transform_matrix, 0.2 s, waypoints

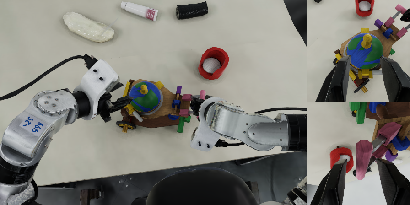R 283 -96 165, 51 2 -86, 32 92 21, 36. L 306 87 236, 42 -69 -59, -85 -52 0, 36. Camera 94 49 686, 37 -5 -93, -13 -99 0
right matrix: -0.797 0.320 0.513 0.283 0.381 0.924 0.016 -0.096 -0.469 0.209 -0.858 0.165; gripper: 0.036
left matrix: 0.309 -0.853 0.420 0.306 -0.505 -0.521 -0.688 0.087 0.806 0.001 -0.592 0.236; gripper: 0.036

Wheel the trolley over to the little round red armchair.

right matrix: -0.792 0.320 0.520 0.285 0.383 0.924 0.015 -0.096 -0.475 0.211 -0.854 0.164; gripper: 0.030
left matrix: 0.314 -0.849 0.425 0.306 -0.508 -0.528 -0.680 0.087 0.802 -0.002 -0.598 0.236; gripper: 0.038
